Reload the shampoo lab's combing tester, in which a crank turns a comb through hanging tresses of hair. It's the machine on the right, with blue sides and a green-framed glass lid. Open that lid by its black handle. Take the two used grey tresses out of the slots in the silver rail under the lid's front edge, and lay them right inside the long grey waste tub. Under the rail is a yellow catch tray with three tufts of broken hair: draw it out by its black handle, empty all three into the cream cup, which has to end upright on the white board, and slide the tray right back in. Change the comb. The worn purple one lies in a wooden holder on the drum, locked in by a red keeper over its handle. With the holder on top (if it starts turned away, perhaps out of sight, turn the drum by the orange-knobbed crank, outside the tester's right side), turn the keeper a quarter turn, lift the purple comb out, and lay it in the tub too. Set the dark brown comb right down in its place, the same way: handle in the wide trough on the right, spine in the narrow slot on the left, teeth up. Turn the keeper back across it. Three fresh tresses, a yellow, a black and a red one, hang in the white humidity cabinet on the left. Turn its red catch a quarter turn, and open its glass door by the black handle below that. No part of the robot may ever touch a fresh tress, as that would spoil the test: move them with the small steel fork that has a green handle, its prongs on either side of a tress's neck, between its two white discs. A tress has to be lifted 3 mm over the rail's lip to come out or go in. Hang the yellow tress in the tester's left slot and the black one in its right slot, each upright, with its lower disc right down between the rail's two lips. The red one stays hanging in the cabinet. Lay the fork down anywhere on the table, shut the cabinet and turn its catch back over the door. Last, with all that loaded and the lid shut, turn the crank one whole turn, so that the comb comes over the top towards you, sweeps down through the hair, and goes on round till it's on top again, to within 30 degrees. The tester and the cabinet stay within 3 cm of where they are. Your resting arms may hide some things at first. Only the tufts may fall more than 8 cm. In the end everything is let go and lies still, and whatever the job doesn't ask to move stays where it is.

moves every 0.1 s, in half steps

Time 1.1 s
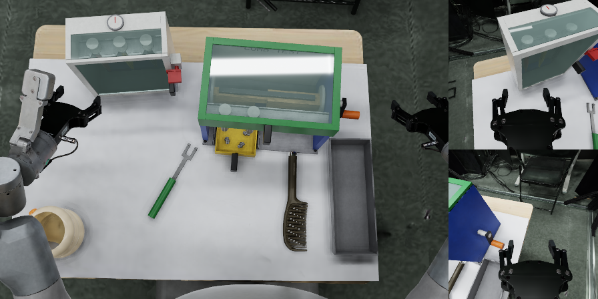C578 R596719324477558578596504526070e583713206 L432719326521559578596501473070e435712204

R492506497503486492495
R482514497507472486495
R480522495507470484492
R480522493505470484494e554486477
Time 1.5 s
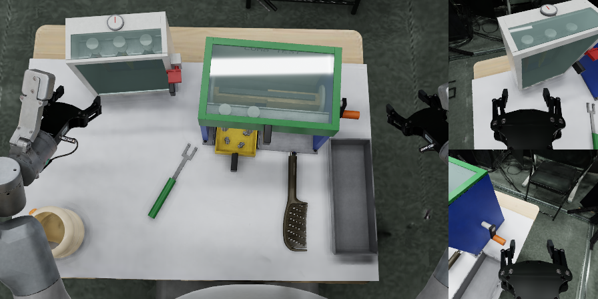C578 R592720324467556576590493544063e587712204 L432719326521559578596501473070e435712204

R480520493505468484492e564482478
R487524491505468480494
R482524493505470482492
R480522493505470484494
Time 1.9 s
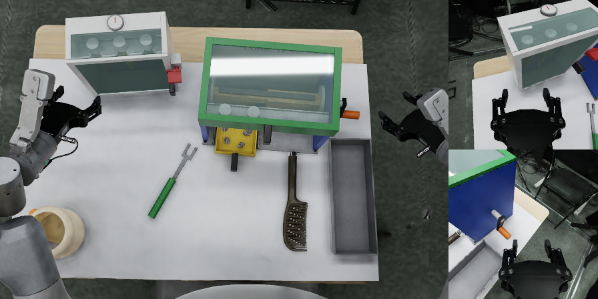C578 R588724322458557570576480562053e598709202 L432719326521559578596501473070e435712204

R480520493507468484492e558474496
R480518495507468482494e564468496
R486524493505468480492
R482522495505468482495
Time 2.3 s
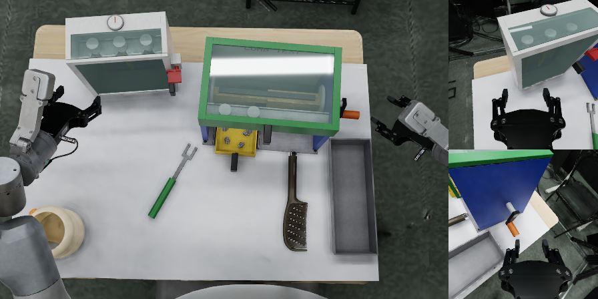C578 R584728321449559562556468577044e608704202 L432719326521559578596501473070e435712204

R482518497507470484495
R482516497507470484500e549468515
R482516495507468482500e553462518
R486518495507468480500
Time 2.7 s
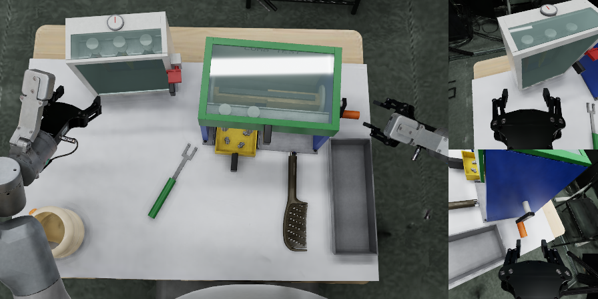C578 R579731320442562553532458585041e615699206 L432719326521559578596501473070e435712204

R482516497507470482500
R482516497507470484500
R480520505505476488500e528474530
R479522511503484492500e524476528
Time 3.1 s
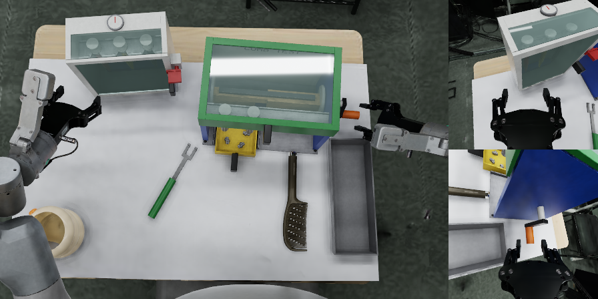C578 R575735320439566544511452587041e619695211 L432719326521559578596501473070e435712204

R483520509503488492500
R489510507502494496500
R489508507
R489510507e505492508
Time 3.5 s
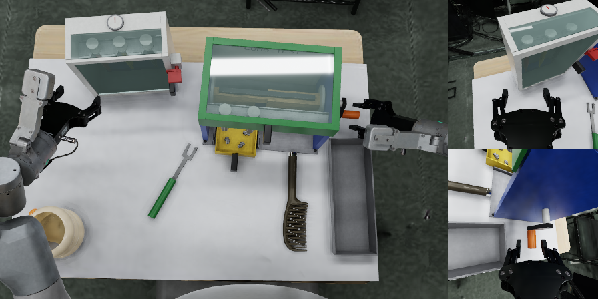C578 R572738321439567543507451587041e620695214 L432719326521559578596501473070e435712204

R489508507e509490509
R496508506
R493508508
R493508508
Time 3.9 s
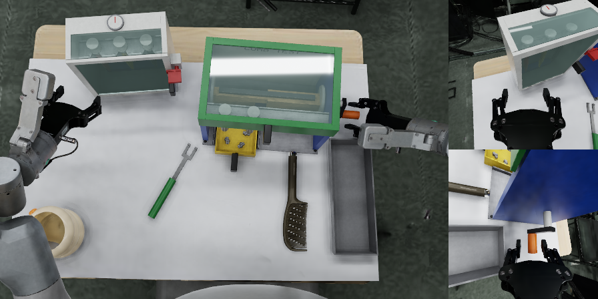C578 R571740322439567543507451587041e620694215 L432719326521559578596501473070e435712204

R492506505
R494502504500500500495
R498500502500500500495
R500500502500500500490
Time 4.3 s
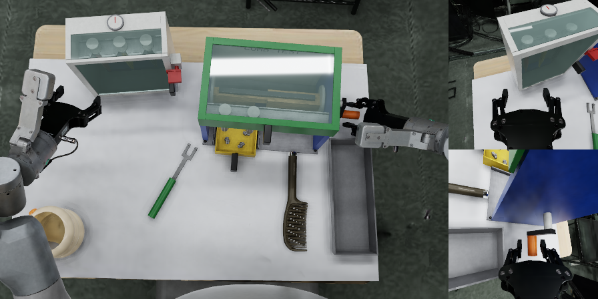C578 R570740323439567543507451587036e620694216 L432719326521559578596501473070e435712204

R500500502500500500490
R500500502500500500490
R498500500500500500490
R498500500500500500490
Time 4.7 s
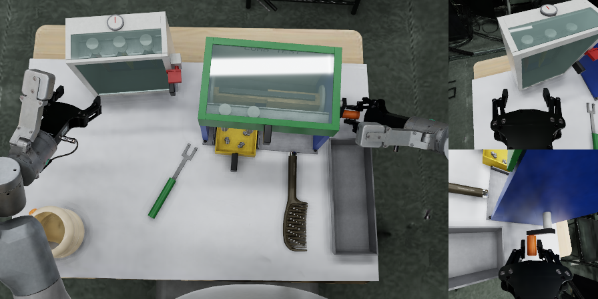C578 R570740323439567543507451587022e620694216 L432719326521559578596501473070e435712204

R498500500500500500490
R498502500500500500490
R498502500500500500492
R498502500500500500495
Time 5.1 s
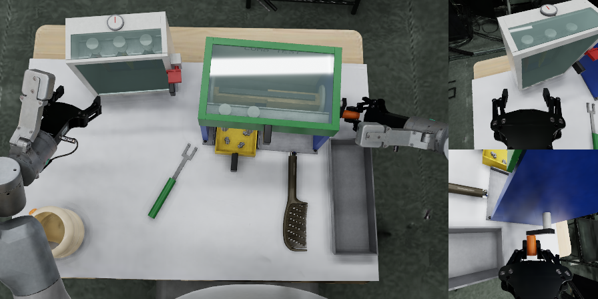C578 R570740323439567543507450587017e620694216 L432719326521559578596501473070e435712204

R498502500500500500495
R498502500500500500505
hold
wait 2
R499502514
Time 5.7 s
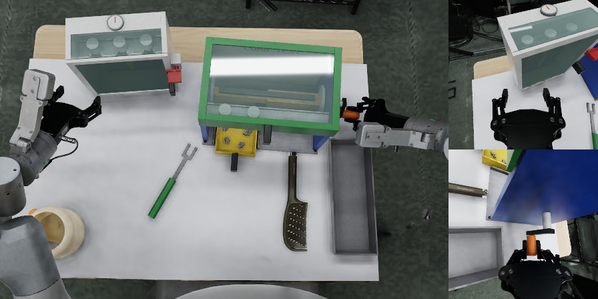C578 R570740324439567543507450587017e619694217 L432719326521559578596501473070e435712204

R502502530
R501496538
R501488538
R502478536
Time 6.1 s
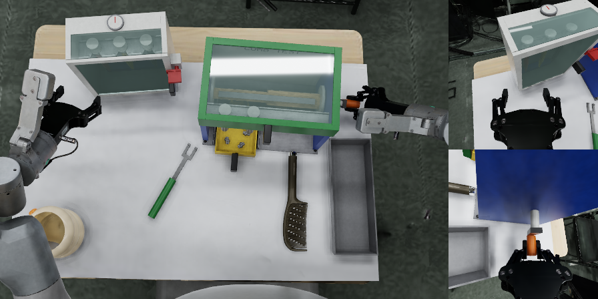C578 R571740329439567542507451587017e618695222 L432719326521559578596501473070e435712204

R502470532
R500462526e512478525
R501454522e519474521
R501448512
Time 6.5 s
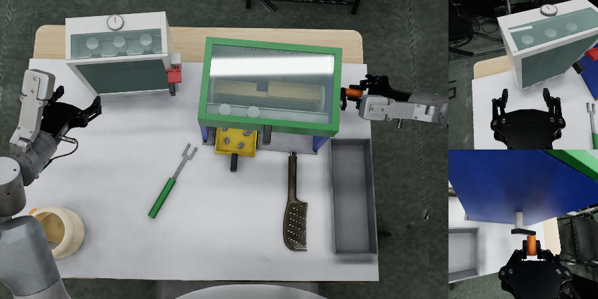C578 R571734334439567542507451587017e619691226 L432719326521559578596501473070e435712204

R500450502
R497456490
R497460482
R497470478e529474484
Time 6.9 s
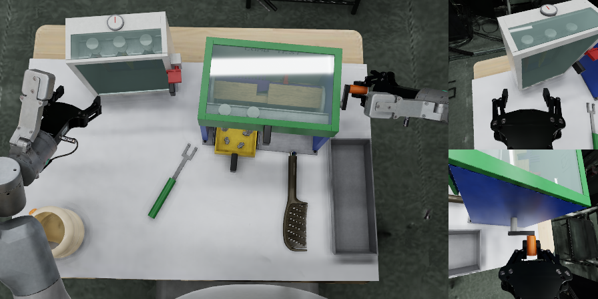C578 R571726332439567543507451587017e622689225 L432719326521559578596501473070e435712204

R497480478e529474484
R497488480
R499494484
R499496486
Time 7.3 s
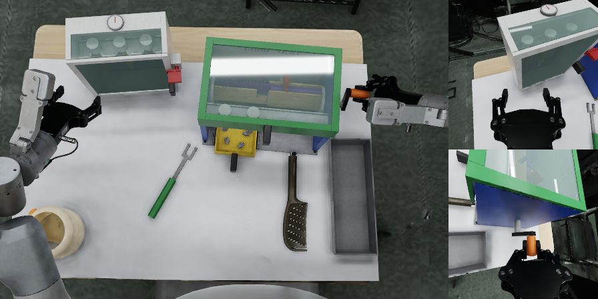C578 R570724329439567543507450586017e626686222 L432719326521559578596501473070e435712204

R499498486
R499498484e517482491
R497500484e517480491
R499502484
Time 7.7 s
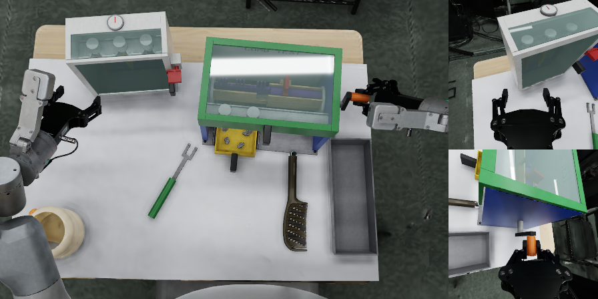C578 R570723327439566544507450586017e628684220 L432719326521559578596501473070e435712204

R499502488
R499502492
R498502496
R498502496
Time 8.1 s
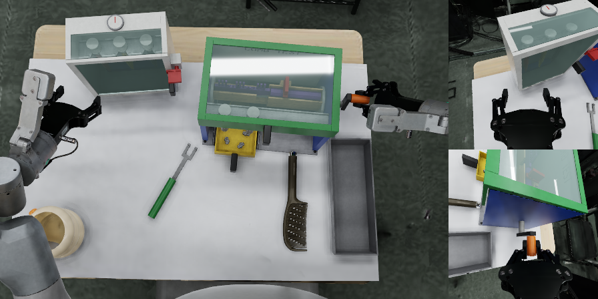C578 R570723326439566544507450586017e628683220 L432719326521559578596501473070e435712204

R500502496
R500502496
R498502496
R498502496
R498502496
R500502496
R500502496
R498502496
R498502496
R500502496
R500502496
R498502496
R498502496
R500502496
R500502496
R498502496
R498502496
R500502496
R500502496
R498502496
R498502496
R500502496
R500502496
R498502496498498500523
R498502496498498500523
R500500500500500500516
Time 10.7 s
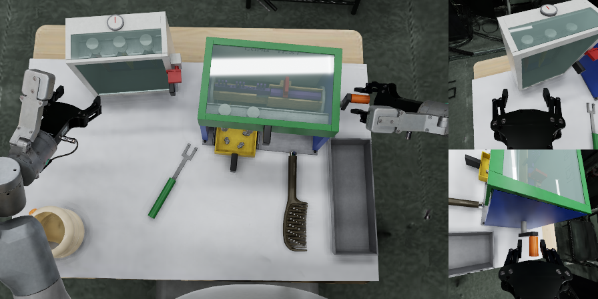C578 R570724325439567542506451587037e629683220 L432719326521559578596501473070e435712204

hold
hold
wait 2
R522472477500502504500
R543444455500504506500
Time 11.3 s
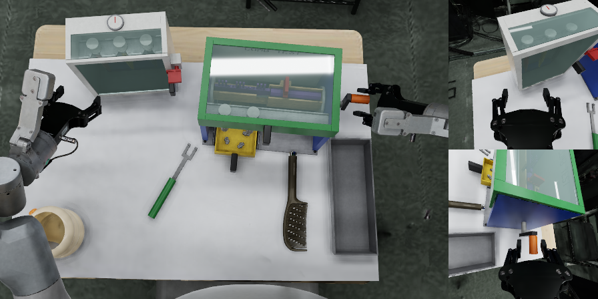C578 R572719322437565543508451587039e630681216 L432719326521559578596501473070e435712204

R526460444499512512495
R490484439497518522495
R472504432492516528490
R472508438494516528490
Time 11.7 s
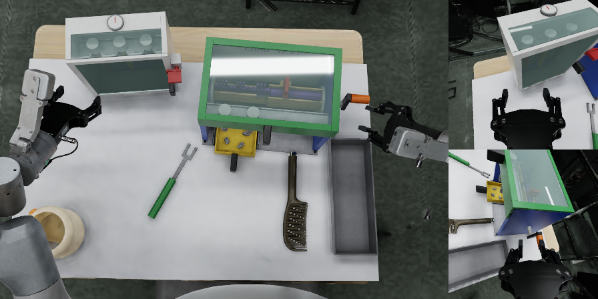C578 R570713311433554550527455585030e634677201 L432719326521559578596501473070e435712204

R470512444494516528490
R467514448494516530490
R467514454494518530490
R467514456496518530490
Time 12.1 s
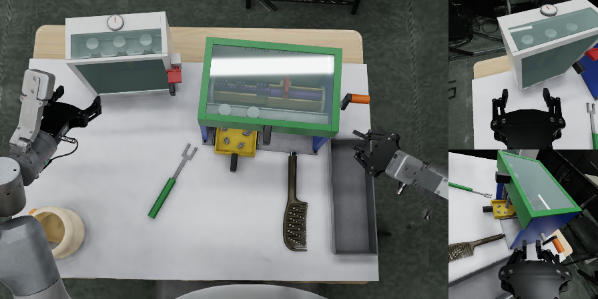C578 R564715303429543556544463582018e630680188 L432719326521559578596501473070e435712204

R465514460496516530491
R464514464496516532493
R460512467496518532494e444530442
R458514467496518530500
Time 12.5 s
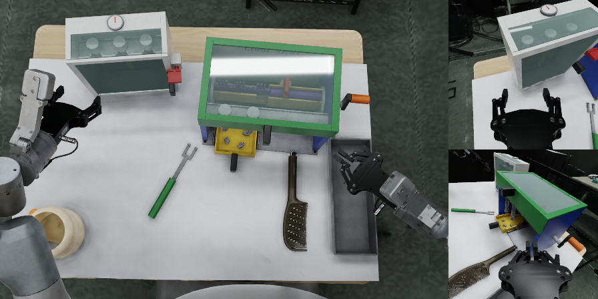C578 R556717295430526566562478575004e619686175 L432719326521559578596501473070e435712204

R475508480497510518500
R479508485497508516500
R475506486499510518500
R471508482497510520500
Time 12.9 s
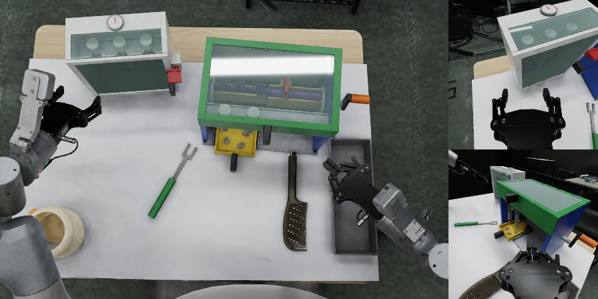C578 R551718292432518571570488571002e612689169 L432719326521559578596501473070e435712204

R485504491497506510500
R486504493499506508500
R484502493499506510500
R485504491497504510500
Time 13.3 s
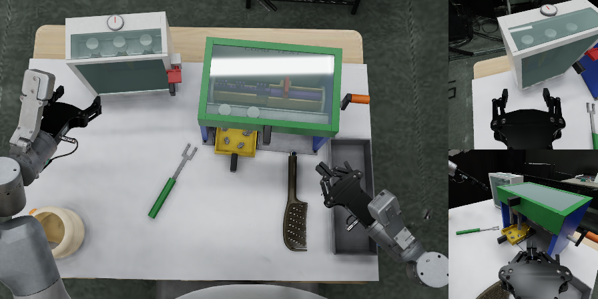C578 R548719291433514573573493568002e608690166 L432719326521559578596501473070e435712204

R488504493497504508500
R488504493499506508500
R488502493499506508500
R488504493497504508500
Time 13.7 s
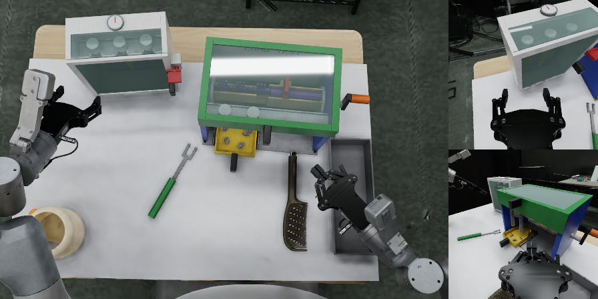C578 R546719290435511576576498565002e605691164 L432719326521559578596501473070e435712204

R492502495
hold
hold
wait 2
R473496510508504507500
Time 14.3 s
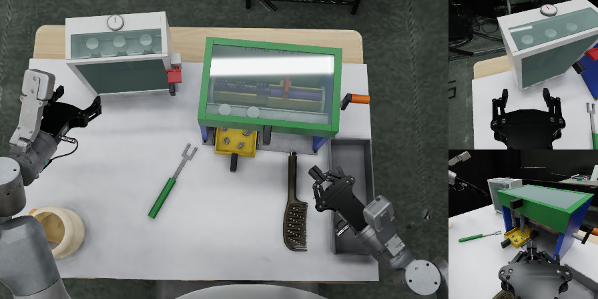C578 R545719289436511576576499565002e604691164 L432719326521559578596501473070e435712204

R444490522515506511500
R455490519511504511500
R457488519511504511500
R444488524513504511500
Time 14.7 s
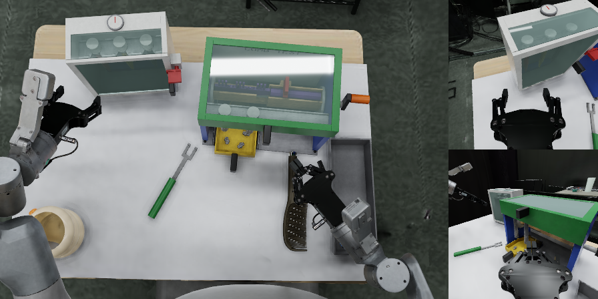C578 R534718293439498579579499561002e596698167 L432719326521559578596501473070e435712204

R459490519509502509500
R467488520508502505500
R456486525508502505500
R452478529506500504500
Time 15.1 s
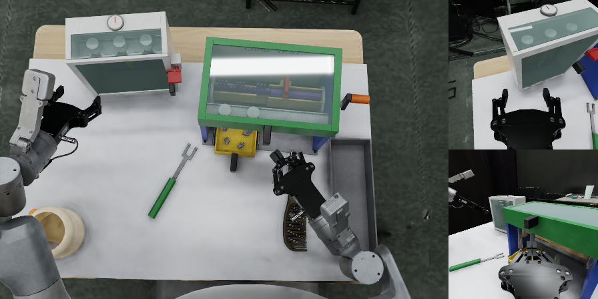C578 R525716297440491579580499560002e589702170 L432719326521559578596501473070e435712204

R458474527
R479456517506502496500e480510507
R493440508508502495500e490500495
R504428506513502491500
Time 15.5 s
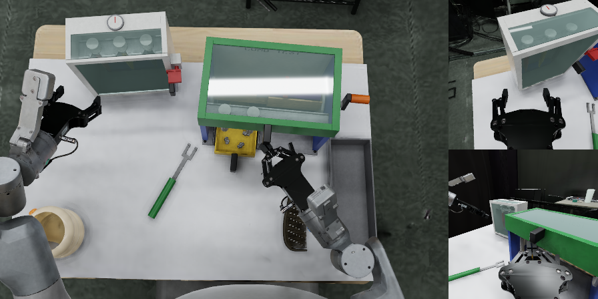C578 R521708300440491579580494560001e586704173 L432719326521559578596501473070e435712204

R507406511519502489500
R509398521523502489505
R510392529527502490505
R511394539527500490505
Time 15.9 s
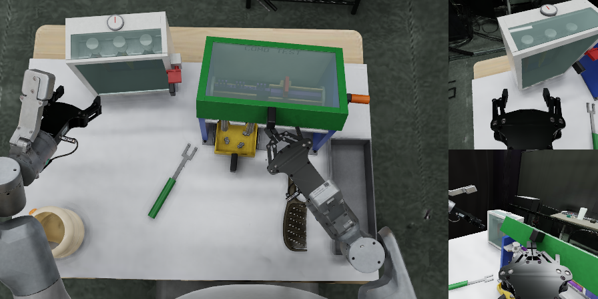C578 R522691304439485578579480558001e587706177 L432719326521559578596501473070e435712204

R511398545525500490505
R512402555517498491505e497528578
R512406559509496493505
R512410567500494496505
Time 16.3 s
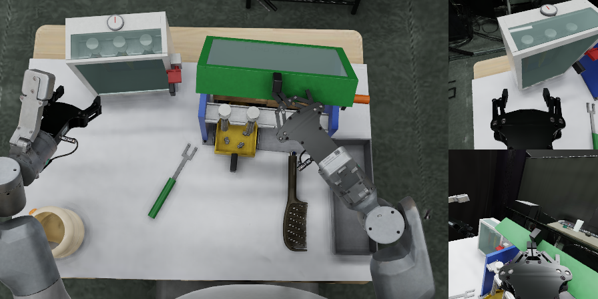C578 R523675315436485575576472559001e588710193 L432719326521559578596501473070e435712204

R509416571494490498505
R510430569492492497500
R510440565490494499500
R508452555490494499500
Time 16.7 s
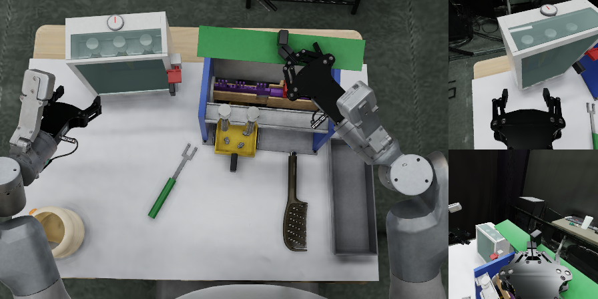C578 R525665327432492573572478565001e588712213 L432719326521559578596501473070e435712204

R508458557486494501500
R508464561482494503500
R506466557482496503500
R504474534492498501500
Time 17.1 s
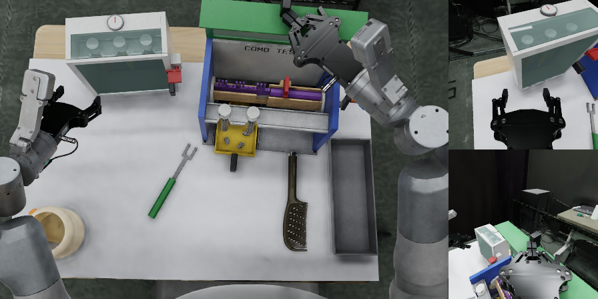C578 R526660339429502570570489571001e588707231 L432719326521559578596501473070e435712204

R504478526494498502500
R502488528490498501500
R502488530492498501500
R500490524494498500500
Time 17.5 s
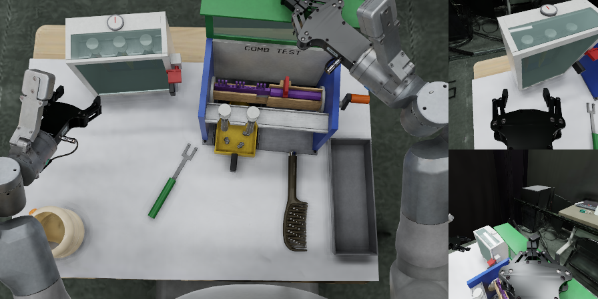C578 R527659344428506569569494572001e588704238 L432719326521559578596501473070e435712204

R501490518494498500500
R499490514
R499492512496498502500e491492517
R499494512
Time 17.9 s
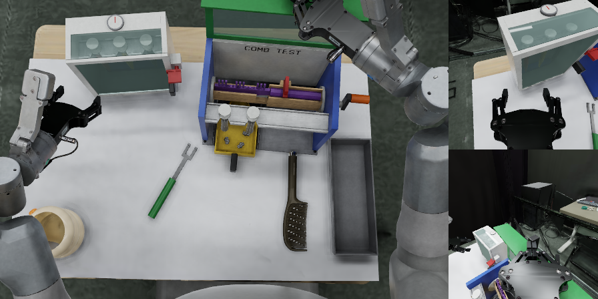C578 R527658347428509569569496573001e587702241 L432719326521559578596501473070e435712204

R499492512496500502500
R499492510496498500500
R498492506
R498494502
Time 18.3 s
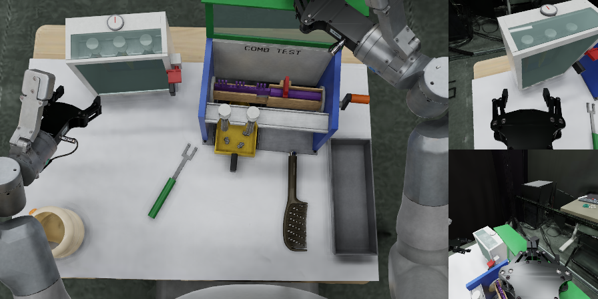C578 R527658349427510568568499573001e587701244 L432719326521559578596501473070e435712204

R498496500
R498496500
R498496500
R498496498
R498496498
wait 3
R508494470500500500505
R518492443500498500505
R528496434500498500505
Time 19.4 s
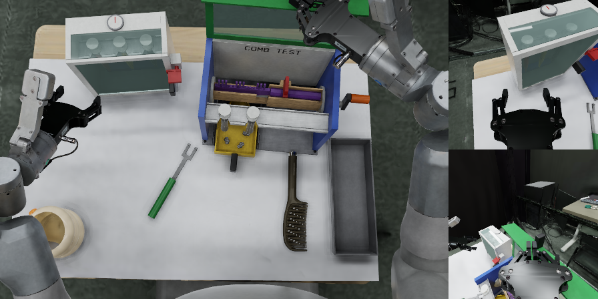C578 R529655341426510567567499574003e588702240 L432719326521559578596501473070e435712204

R523500461
R506516462502498500515
R495530448502496500515
R494540439500494500510
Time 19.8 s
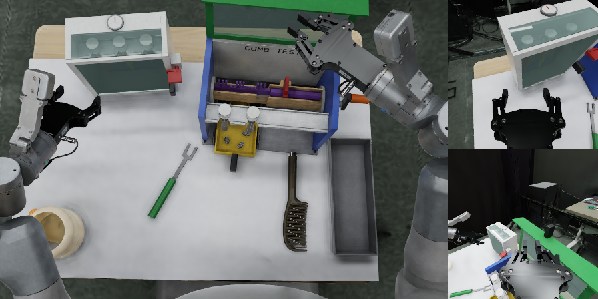C578 R529658331424508564564497576017e590706231 L432719326521559578596501473070e435712204

R493550447500496502512
R497562458498500502510
R497568460496500500507
R500544476
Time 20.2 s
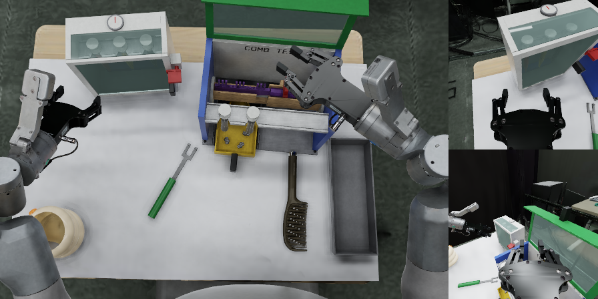C578 R527669322423508563563498578028e590710218 L432719326521559578596501473070e435712204

R497548480498502500509
R496560474500502500509
R492574467496500502506
R495550480
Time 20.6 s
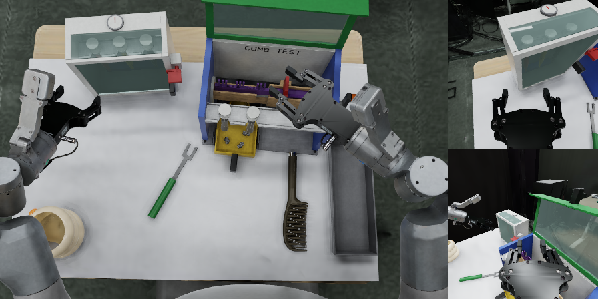C578 R526678318423507563563498578037e590711208 L432719326521559578596501473070e435712204

R497550484
R495562482
R492578475
R495552484
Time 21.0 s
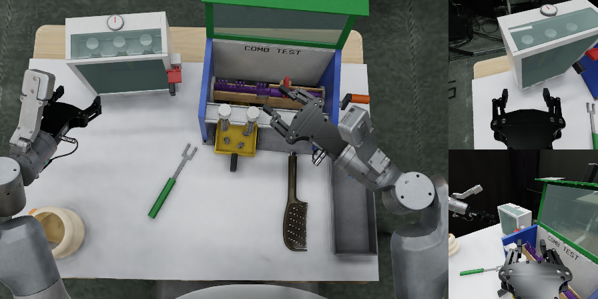C578 R524690313422507563563498578037e589711198 L432719326521559578596501473070e435712204

R497552488498498500500
R495562488
R491576483498498500500e484498467
R495554488e483500477
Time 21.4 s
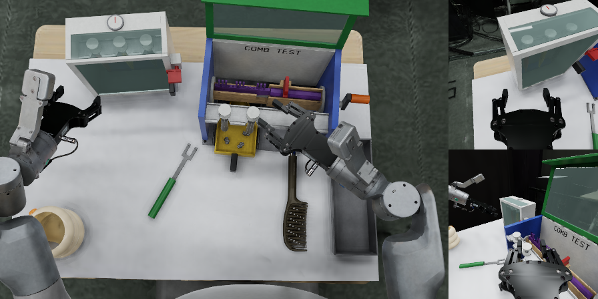C578 R522701311421507561561498579037e588711193 L432719326521559578596501473070e435712204

R488540499496498502500
R482534507
R481528509
R485520509502500500500
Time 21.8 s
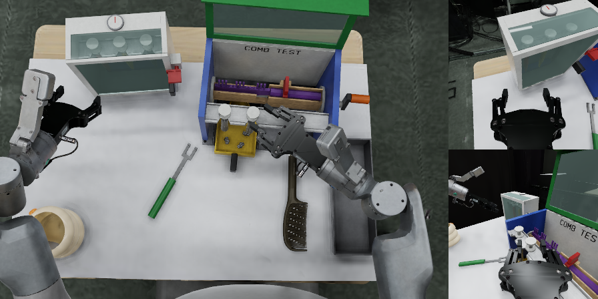C578 R519707311420507560560499580037e586711194 L432719326521559578596501473070e435712204

R487512511
R489506511
R489500511
R491500509
